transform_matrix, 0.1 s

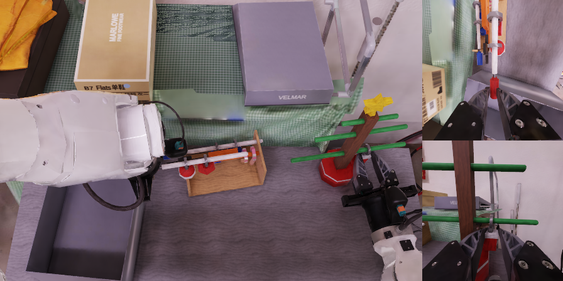R 427 -311 -14, 98 17 0, 17 -98 0, 25. L 364 135 62, 21 4 -98, -96 -18 -21, 16. Camera 24 3 876, 44 0 -90, 1 -100 0
right matrix: 0.004 0.175 0.985 0.427 -0.002 -0.985 0.175 -0.311 1.000 -0.002 -0.004 -0.014; gripper: 0.025
left matrix: 0.181 -0.961 0.211 0.364 -0.983 -0.178 0.037 0.135 0.002 -0.214 -0.977 0.062; gripper: 0.016

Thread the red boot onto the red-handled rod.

right matrix: 0.002 0.175 0.985 0.428 -0.002 -0.985 0.175 -0.313 1.000 -0.002 -0.001 -0.013; gripper: 0.000
left matrix: 0.181 -0.961 0.211 0.363 -0.983 -0.178 0.037 0.135 0.002 -0.214 -0.977 0.061; gripper: 0.000
